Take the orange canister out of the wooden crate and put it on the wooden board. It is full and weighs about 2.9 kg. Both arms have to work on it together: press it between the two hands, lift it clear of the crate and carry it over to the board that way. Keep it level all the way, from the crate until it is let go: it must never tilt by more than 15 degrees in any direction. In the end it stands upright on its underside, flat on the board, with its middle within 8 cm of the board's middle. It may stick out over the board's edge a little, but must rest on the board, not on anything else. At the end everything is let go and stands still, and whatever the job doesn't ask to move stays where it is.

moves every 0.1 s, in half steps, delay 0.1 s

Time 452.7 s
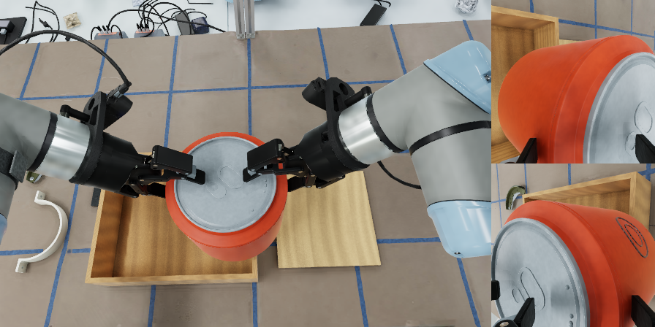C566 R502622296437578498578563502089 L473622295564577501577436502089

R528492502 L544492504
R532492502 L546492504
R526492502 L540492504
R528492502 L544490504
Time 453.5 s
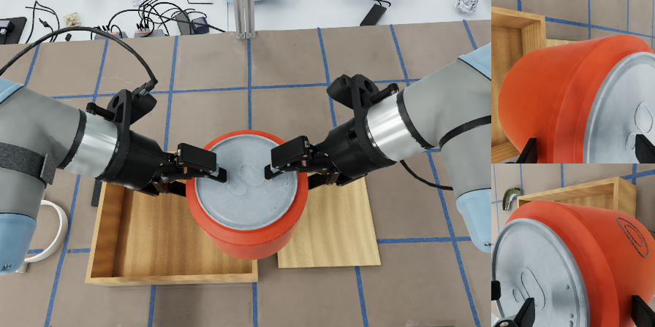C566 R511622297437578498578563502089 L482623296564577501577436502089

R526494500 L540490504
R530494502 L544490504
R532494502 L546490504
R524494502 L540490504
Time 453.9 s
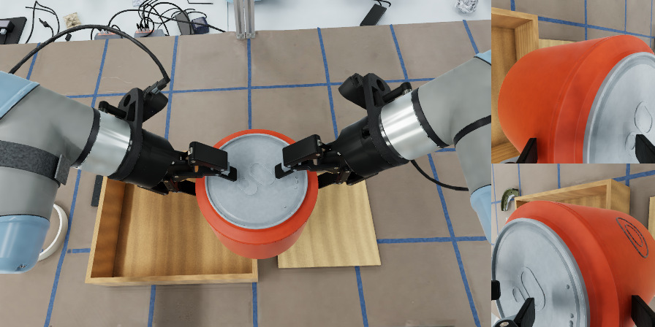C566 R515622297437578498578563502089 L486623296564577501577436502089

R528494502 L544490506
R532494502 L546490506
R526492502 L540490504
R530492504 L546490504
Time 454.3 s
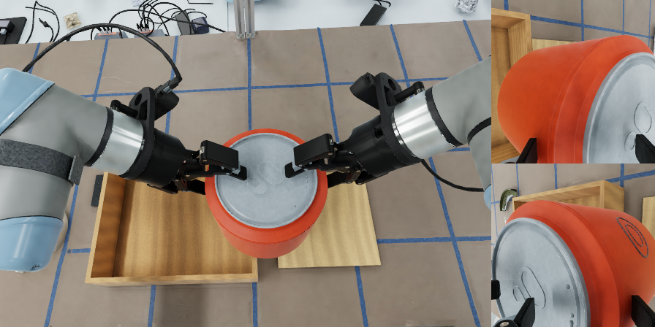C566 R519622297437578498578563502089 L489623297564577501577436502089

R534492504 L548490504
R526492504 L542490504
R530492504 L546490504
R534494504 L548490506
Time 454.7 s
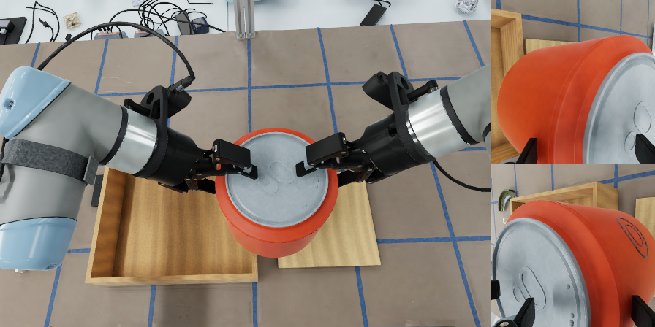C566 R523622298437578498577563502089 L493623297564577501577436502089

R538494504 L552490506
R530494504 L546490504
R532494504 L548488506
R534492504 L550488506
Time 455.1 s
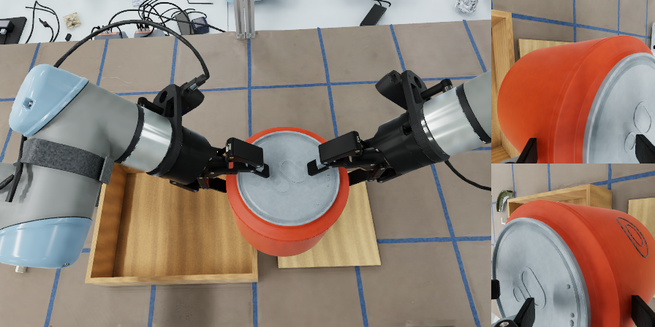C566 R527623298437577498577563502089 L498623297564577501577436502089

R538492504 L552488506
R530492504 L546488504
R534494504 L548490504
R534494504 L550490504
